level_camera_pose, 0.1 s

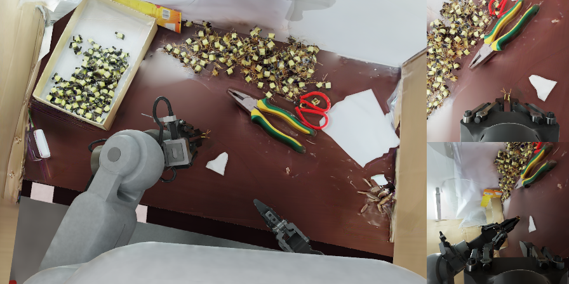R 84 959 67, -63 28 73, 20 96 -19, 48. L -25 1058 219, 38 86 34, 17 29 -94, 11. Camera 1079, 0 98 19, 100 0 0
R521740267437528573520596481048 L494765305538586534517529406011

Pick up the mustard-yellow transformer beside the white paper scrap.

L492766304535588532528522407000
